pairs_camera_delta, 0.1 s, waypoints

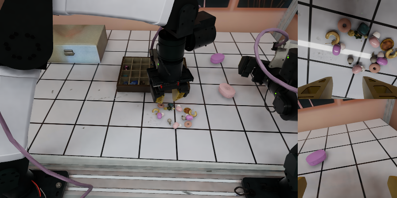R 360 -110 611, 14 -54 83, 98 19 -4, 93. L 52 -3 528, 2 69 73, 98 -16 13, 28. Camera 468, -1 -69 -72

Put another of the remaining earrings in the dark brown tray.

R: position x=+0 y=+0 z=+0 rotation rx=+0.1 ry=+0.0 rz=+0.0 | L: position x=+8 y=+17 z=+1 rotation rx=+0.1 ry=-2.1 rz=-1.5 grip=+1
